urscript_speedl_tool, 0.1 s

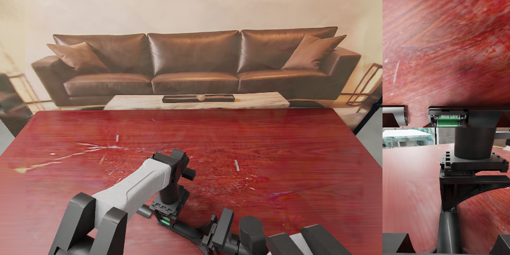R 17 695 240, -88 25 41, 43 0 91, 33. L -83 679 280, 1 100 1, 91 0 -42, 41. Camera 703, 0 69 73, 100 0 0

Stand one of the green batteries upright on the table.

speedl(in_tool([0.004, 0.000, -0.001, 0.00, 0.00, 0.00]), a=5) # right
rq_move(187) # right
speedl(in_tool([0.117, -0.016, -0.018, -0.03, -0.03, 0.05]), a=5) # left
rq_move(130) # left
